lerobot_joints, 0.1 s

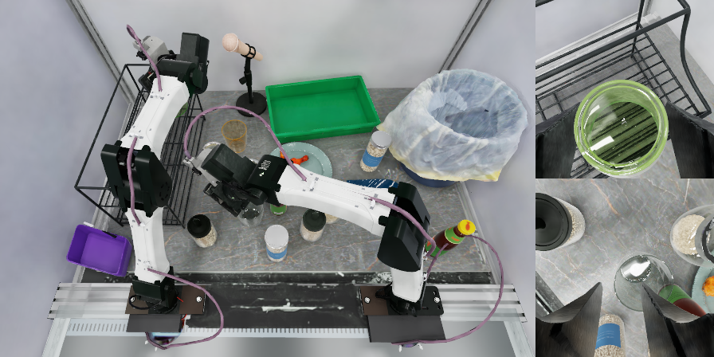R joints 64 112 101 -43 5 3, 220 127 168, 34 48 -81, 85 -52 5, 36. L joints -12 123 124 -53 -60 -51, 517 331 257, 48 78 -40, 86 -51 4, 74. Camera -115 15 860, 50 3 -87, 1 -100 -3
{"right_j1.pos": 64.4, "right_j2.pos": 112.2, "right_j3.pos": 101.2, "right_j4.pos": -43.2, "right_j5.pos": 5.4, "right_j6.pos": 3.4, "right_grip.pos": 40, "left_j1.pos": -12.3, "left_j2.pos": 122.7, "left_j3.pos": 123.7, "left_j4.pos": -53.5, "left_j5.pos": -59.7, "left_j6.pos": -51.0, "left_grip.pos": 84}

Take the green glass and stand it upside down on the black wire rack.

{"right_j1.pos": 64.7, "right_j2.pos": 114.6, "right_j3.pos": 99.9, "right_j4.pos": -46.3, "right_j5.pos": 5.4, "right_j6.pos": 2.6, "right_grip.pos": 41, "left_j1.pos": -12.3, "left_j2.pos": 123.0, "left_j3.pos": 124.0, "left_j4.pos": -53.6, "left_j5.pos": -64.6, "left_j6.pos": -50.6, "left_grip.pos": 37}
